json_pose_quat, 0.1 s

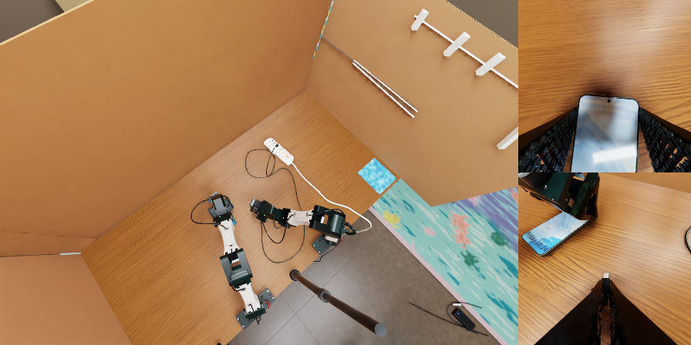R 376 -48 31, 69 31 -65, 43 -90 3, 11. L 512 84 15, 49 -8 -87, -13 -99 2, 77. Camera 200 76 1299, 23 -21 -95, -65 -76 1
{"right": {"position": [0.376, -0.048, 0.031], "rotation": [0.082, -0.885, -0.207, -0.409], "gripper": 0.011}, "left": {"position": [0.512, 0.084, 0.015], "rotation": [0.025, 0.964, -0.059, 0.257], "gripper": 0.077}}

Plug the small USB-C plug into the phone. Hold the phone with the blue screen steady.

{"right": {"position": [0.385, -0.035, 0.055], "rotation": [0.133, -0.848, -0.290, -0.424], "gripper": 0.000}, "left": {"position": [0.500, 0.110, 0.016], "rotation": [-0.027, 0.963, 0.090, 0.253], "gripper": 0.036}}
